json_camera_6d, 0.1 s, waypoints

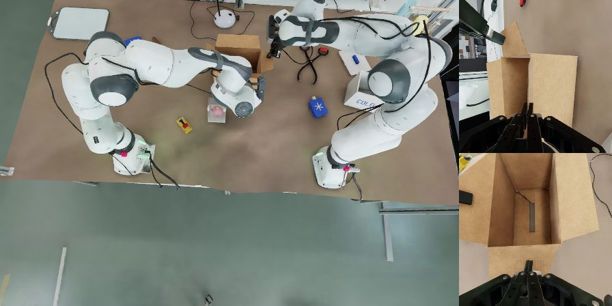R 199 -487 1160, -34 23 91, 5 -96 26, 0. L 67 -375 1133, 4 -61 79, -3 79 61, 4. Camera 1201, 1 -26 -97
{"right": {"position": [0.199, -0.487, 1.160], "rotation": [-0.937, -0.135, -0.321, 0.050, -0.965, 0.258], "gripper": 0.000}, "left": {"position": [0.067, -0.375, 1.133], "rotation": [0.999, 0.045, -0.013, -0.028, 0.792, 0.610], "gripper": 0.004}}

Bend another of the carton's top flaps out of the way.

{"right": {"position": [0.203, -0.482, 1.158], "rotation": [-0.937, -0.135, -0.323, 0.051, -0.965, 0.256], "gripper": 0.000}, "left": {"position": [0.067, -0.376, 1.132], "rotation": [0.999, 0.045, -0.008, -0.030, 0.792, 0.609], "gripper": 0.000}}
